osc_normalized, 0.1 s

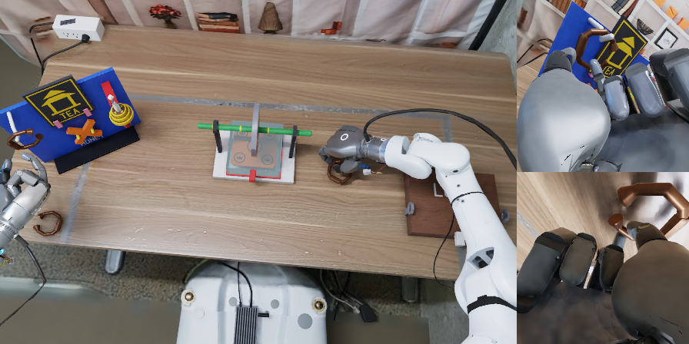R 569 -197 20, 2 -3 -100, -80 -60 0, 5, tips -53 -157 226, -54 -171 227, -28 -136 138, -7 -141 132, 7 -153 121. L 462 554 209, 84 49 23, 50 -86 -1, 23, tips -63 150 220, -63 183 219, -32 148 126, -15 158 120, 5 161 111. Camera 110 -17 1036, 39 2 -92, 5 -100 0

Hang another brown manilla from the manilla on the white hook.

[-0.004, 0.001, 0.054, 0.000, 0.000, 0.000, 1.00, 0.000, 0.000, 0.000, 0.000, 0.000, 0.000, 0.000, 0.000, 0.000, 0.000, 0.000, 0.000, 0.000, 0.000, 0.000, 0.000, 0.000, 0.000, 0.000, 0.000, 0.000, 0.45, 0.000, 0.000, 0.000, 0.000, 0.000, 0.000, 0.000, 0.000, 0.000, 0.000, 0.000, 0.000, 0.000, 0.000, 0.000]
